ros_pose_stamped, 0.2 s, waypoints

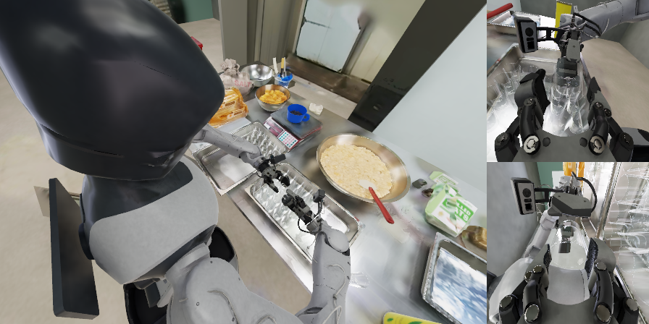R 421 -122 175, 2 100 0, 0 0 -100, 52. L 424 -88 179, -1 -100 0, -98 1 19, 58. Camera 81 -256 843, 34 48 -81, 81 -58 0
right_pose: {position: {x: 0.4208, y: -0.1218, z: 0.1747}, orientation: {x: -0.707, y: 0.007, z: -0.008, w: 0.707}}
right_gripper: {position: 0.0518}
left_pose: {position: {x: 0.4239, y: -0.0885, z: 0.1786}, orientation: {x: 0.545, y: -0.452, z: 0.446, w: 0.548}}
left_gripper: {position: 0.0581}

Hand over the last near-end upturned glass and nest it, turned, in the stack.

right_pose: {position: {x: 0.4208, y: -0.1218, z: 0.1747}, orientation: {x: -0.707, y: 0.006, z: -0.008, w: 0.707}}
right_gripper: {position: 0.0387}
left_pose: {position: {x: 0.4240, y: -0.0884, z: 0.1786}, orientation: {x: 0.545, y: -0.452, z: 0.446, w: 0.548}}
left_gripper: {position: 0.0617}
